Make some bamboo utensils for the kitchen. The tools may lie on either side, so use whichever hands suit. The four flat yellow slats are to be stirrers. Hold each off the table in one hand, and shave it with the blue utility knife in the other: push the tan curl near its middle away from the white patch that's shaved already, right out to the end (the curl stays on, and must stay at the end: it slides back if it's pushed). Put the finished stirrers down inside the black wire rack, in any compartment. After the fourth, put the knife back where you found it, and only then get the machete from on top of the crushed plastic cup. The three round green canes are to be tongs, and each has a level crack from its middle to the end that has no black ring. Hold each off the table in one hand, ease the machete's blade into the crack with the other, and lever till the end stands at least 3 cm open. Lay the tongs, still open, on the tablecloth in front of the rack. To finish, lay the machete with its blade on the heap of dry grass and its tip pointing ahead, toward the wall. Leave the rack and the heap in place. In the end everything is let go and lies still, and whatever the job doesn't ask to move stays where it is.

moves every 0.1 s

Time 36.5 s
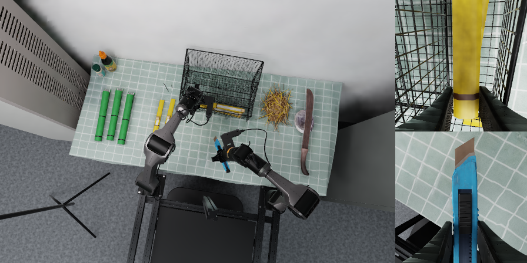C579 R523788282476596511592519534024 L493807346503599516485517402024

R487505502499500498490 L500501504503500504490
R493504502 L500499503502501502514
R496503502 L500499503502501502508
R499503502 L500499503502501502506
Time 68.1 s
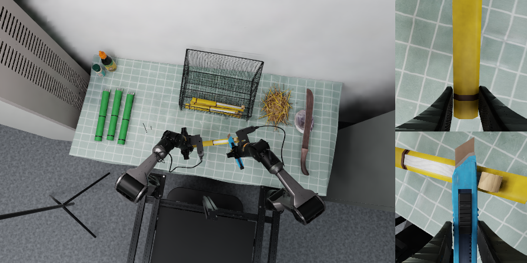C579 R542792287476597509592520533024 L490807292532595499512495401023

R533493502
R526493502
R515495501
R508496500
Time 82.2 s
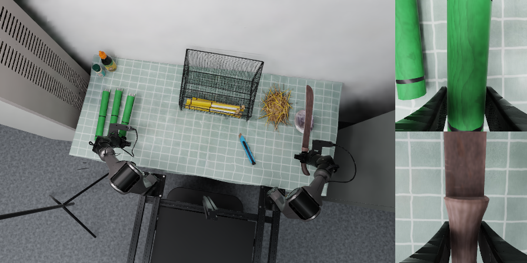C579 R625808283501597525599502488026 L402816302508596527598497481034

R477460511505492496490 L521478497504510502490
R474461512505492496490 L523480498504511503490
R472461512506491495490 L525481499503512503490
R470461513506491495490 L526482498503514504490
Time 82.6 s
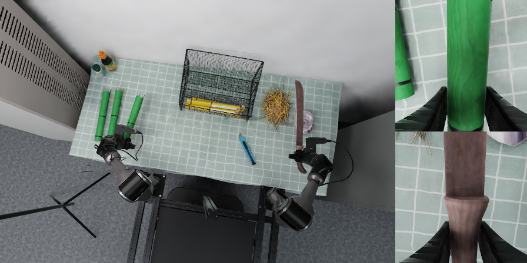C579 R615799285500596528600500499026 L410811301509595529596500471034

R470461513507491495490 L526482498503514504490
R471462513507492495490 L524483497503514504490
R469465513507493495490 L527482496502515504490
R466468514507493495490 L530480496503516505490
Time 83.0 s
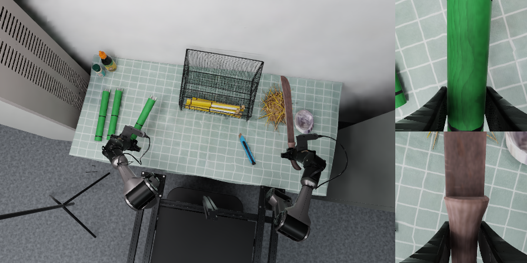C579 R603791287500595531600498509026 L418807299510595530590504456034

R476475512506495496490 L524483497502513504490
R476481512506496496490 L526484496502512503490
R474485513507496496490 L530483496502513504490
R467486516508496496490 L536485495503513504490
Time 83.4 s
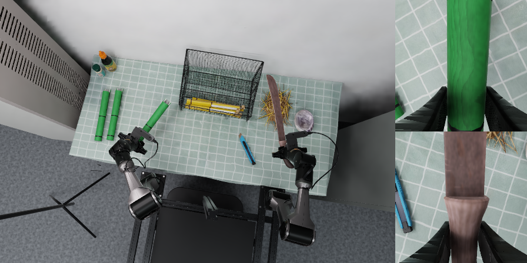C579 R594789289499595531599496515026 L426803298511595530583508444034

R465487517508496497490 L538488493503513504490
R465488518509496497490 L539491493503511503490
R465488518509496498490 L539492493502510503490
R464489519509496498490 L539493494503509503490
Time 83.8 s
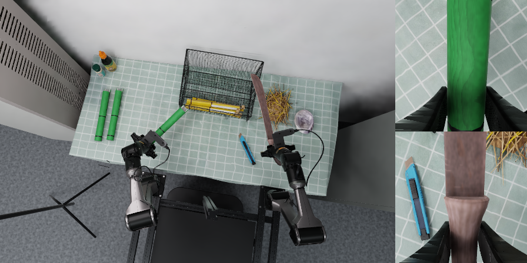C579 R581789291500594534597492522026 L442801295512595528572511431034

R463490519508496498490 L539493495503509503490
R462490520508496498490 L538492496504509503490
R461488522509496499490 L538491498505508503490
R459486523510495500490 L538490500506508503490
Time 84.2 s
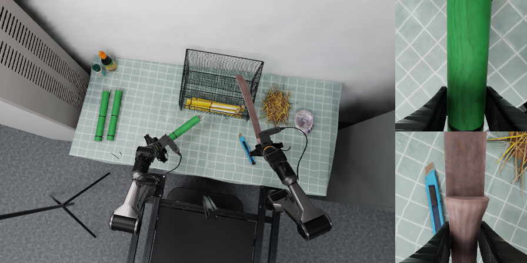C579 R569791293502594535595488527026 L454801291512596526561513422034

R458485523510495500490 L539490501506508502490
R459485522510495500490 L541489502507508501490
R460486521509495501490 L543487504507509500490
R468486519509496502490 L543487504507509500490
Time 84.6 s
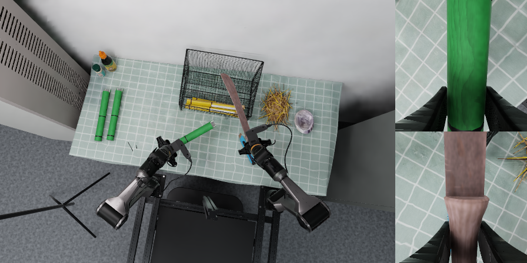C579 R557792296502592538593485532026 L466801289511596527551518416034

R476485517508497502490 L540487505506508499490
R483484515507498502490 L533488505506506499490
R489484513507499502490 L529489505505505498490
R492484512506499502490 L526489505505504498490
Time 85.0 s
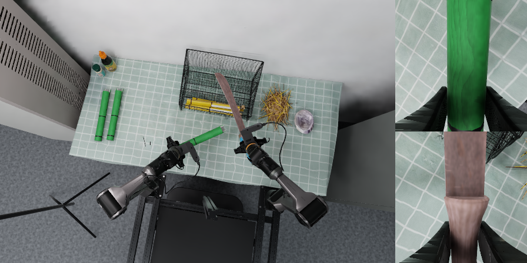C579 R554792298501592540593484534026 L475801288510596527544520413034

R494484511506499502490 L524489506505504497490
R494484511506499502490 L522489506505503497490
R495485510506499502490 L520489506504503497490
R495485510506499502490 L517489506504502497490
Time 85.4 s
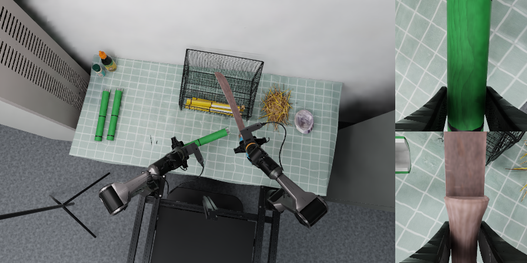C579 R553791299501591541593484534026 L479800288510596527541521411034

R496487508505500502490 L516489506504502497490
R497490506504500502490 L516489506504502497490
R498494503 L517489505504502497490
R499496501 L515489505504502497490
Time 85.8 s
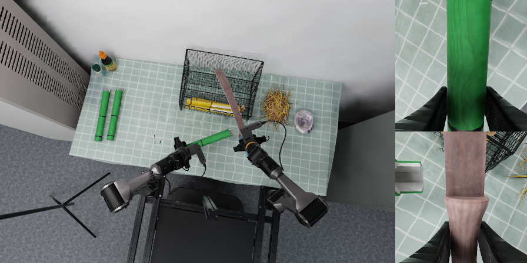C579 R552789300500590544593484533026 L482800287510596528539522410034

R499497500 L512490506504501496490
L509490506503501496490
L509490506503500496490
L509490506503500497490
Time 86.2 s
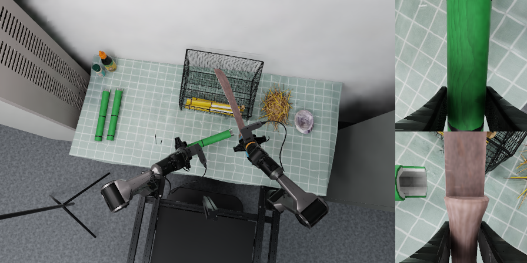C579 R552789300499590544593484533026 L482800288510595528538522410034

L509490506503500496490
L507492505503500497490
L504495503
L502497502
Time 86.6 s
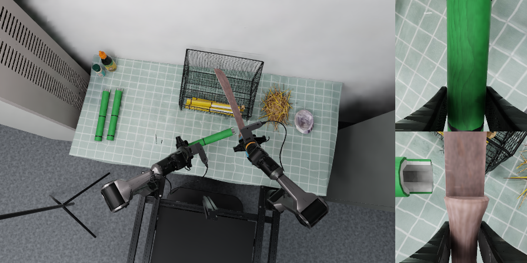C579 R552788300499590544593484533026 L484798289512595530539523411034

L502498501
L501498500
hold
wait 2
R498504496
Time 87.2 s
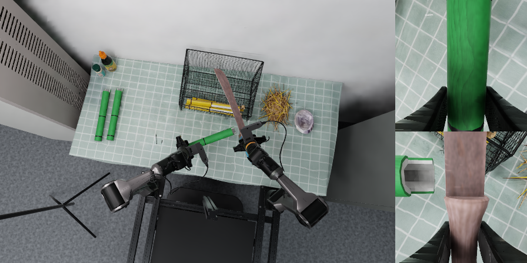C579 R552788300499590544593484533026 L484798289512594531539524411034

R495507493
R492512489
R492518486
R494520490
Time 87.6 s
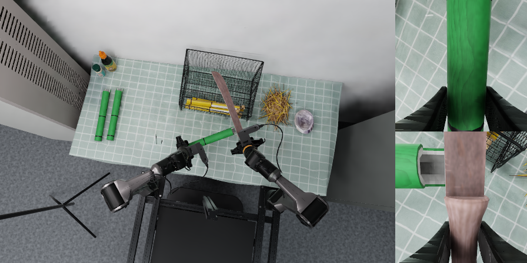C579 R549791297499589545593484533026 L484798289513594531539524411034

R497520496
R499517500
R501516501
R501514499
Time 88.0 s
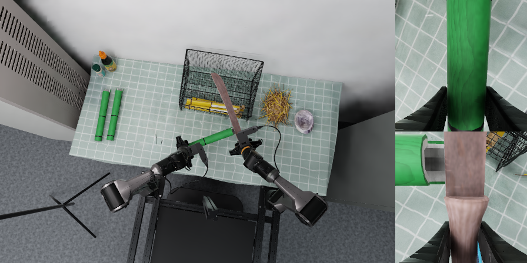C579 R548794297498589546593485533026 L484798289513594531539524411034

R501512499498500498490
R499511497498500498490
R497511496498500497490
R495511495498500497490
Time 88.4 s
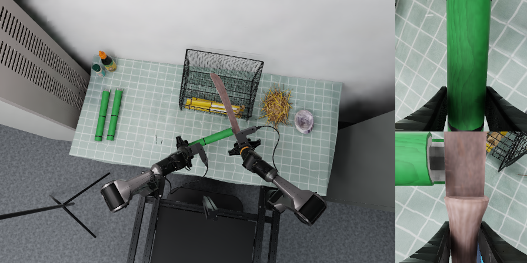C579 R547795297498589546593485533026 L484798289512594531539524411034

R494510495498500498490
R490509493
R485507491
R482504490498500497490
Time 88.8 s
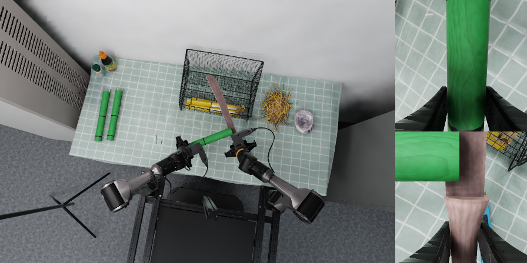C579 R543796295497589546593486533026 L484798289512594531539524411034

R483502489499501496490
R491495490499502495490
R498490491500502494490
R503484492500502493490
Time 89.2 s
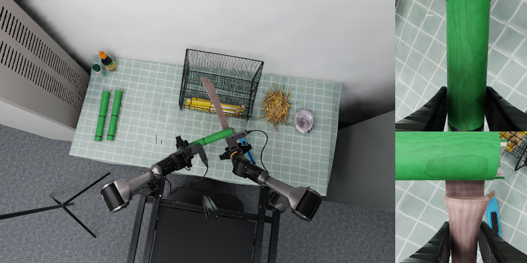C579 R537793292500589546593483533026 L484798289513594531539524411034

R505481492501502493490
R506483494501502494490
R506485495501501495490
R506491497500501496490
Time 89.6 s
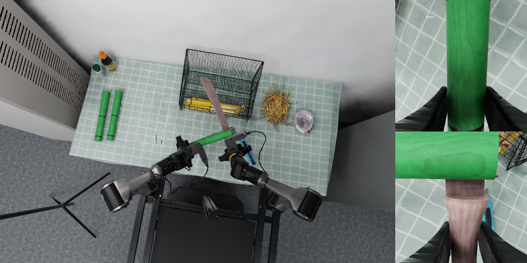C579 R537788290504588547592479532026 L485797289513594531539524411034

R506495498500501496490 L499502500
R505498499500501497490 L498502500
R505500499 L498502500
R505500499 L499502500
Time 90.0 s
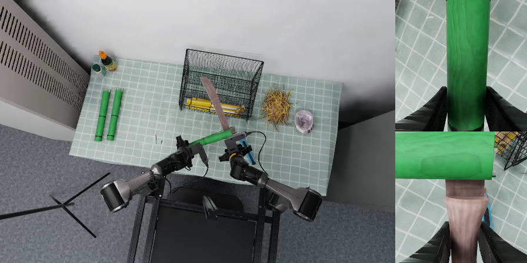C579 R537787290505588547592478531026 L485797289513594531539524411034

R505500500
R504500500
R503500500
R502500500
hold
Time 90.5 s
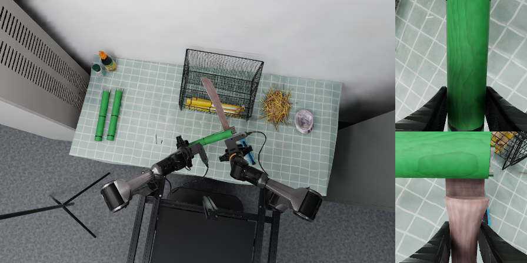C579 R538787290506588547592477531026 L485797289513594531539524411034

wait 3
R504500502
R508500503
R518500507499499501490
R528501510
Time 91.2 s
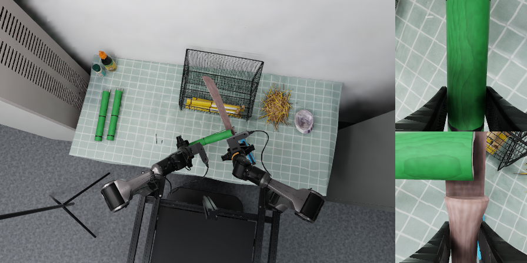C579 R540786291506588548592476531026 L485798289513594531539524411034

R533503510498499503490
R534505507498499503490
R533505502498499504490 L496503503498501500490
R533504498498499504490 L493508507497502499490
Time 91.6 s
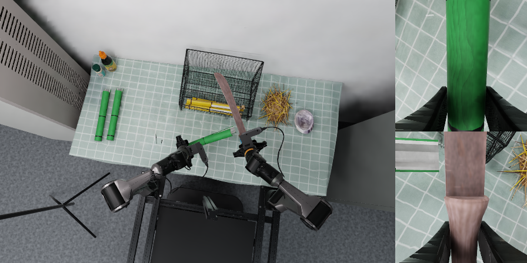C579 R554785295505588547592478532026 L484798290512595530539524411034

R532503494498499504490 L489516512494504499490
R532503492498499504490 L488522516491505498490
R530503491498498504490 L488525519490506498490
R529502491498498504490 L488525520490506497490
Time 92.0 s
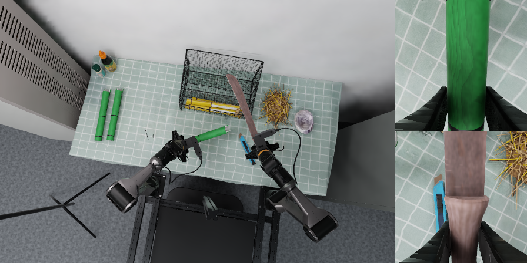C579 R565785293503589546593480532026 L478805294512597521536515408034

R520502494499498504490 L488525520490507497490
R513502496500499504490 L487525520491506496490
R503502499500499504490 L487525521491506496490
R498502501500500504490 L488524522492506496490
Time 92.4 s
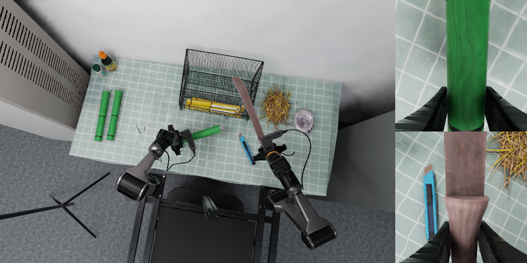C579 R572785290502590544592481534026 L472814298514599506530502405034

R495502502501500504490 L492526519494505497490
R494501502501500504490 L496528516497504497490
R494501502501500504490 L500526512500502497490
R494502503501500504490 L502524508
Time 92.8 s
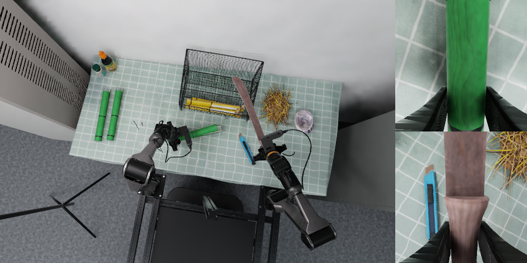C579 R572785290501590544592482534026 L469824302517599499526495404034

R495502502501500503490 L502518504
R497501501 L502513501
L501508499
L501505498
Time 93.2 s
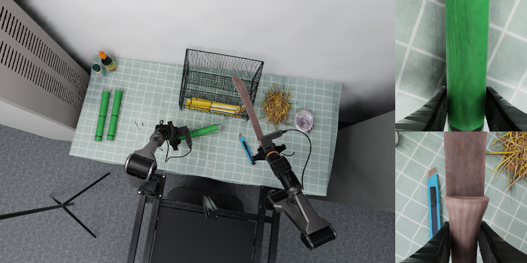C579 R571786291499590545593484534026 L470828304518598501525496403034

L500504498
L500503498
L500503498499499500515
L500504497499499500515
L500503498499499500513
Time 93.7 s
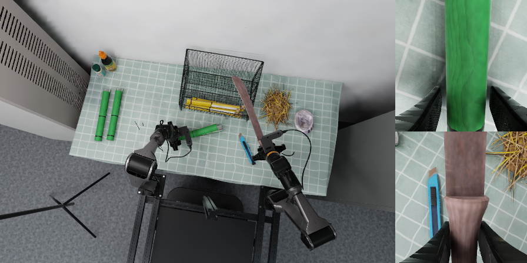C579 R571786291499590545593484534026 L470828304518598501525496403046

L501501498
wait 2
L500491499500500499500
L500483500500500498500
L498469501501499496500
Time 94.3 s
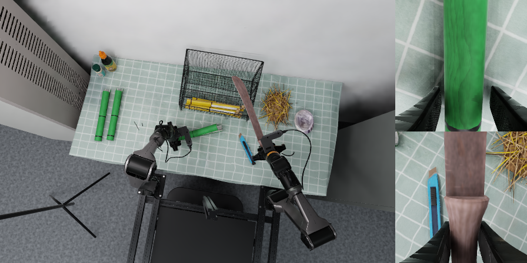C579 R571786291499590545593484534026 L470827303519598500526495404047

L496459502501498495500
L497464503502498496500
L488471504502495497500
L478477505501492498500
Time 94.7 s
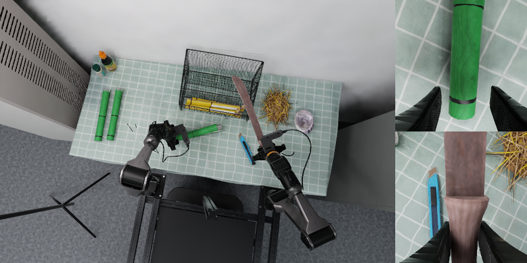C579 R571786291499590545593484534026 L468817304524597502532494405047

L467482507501488499500
L462487508501486499500
L459491509502485500500
L458493508502485500500
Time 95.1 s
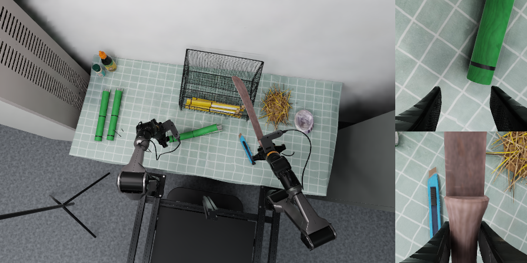C579 R571786291499590545593484534026 L455814307524597507549495413047

L459495506501485500500
L459495504500485500500
L459495504500485500500
L459495505500485500500
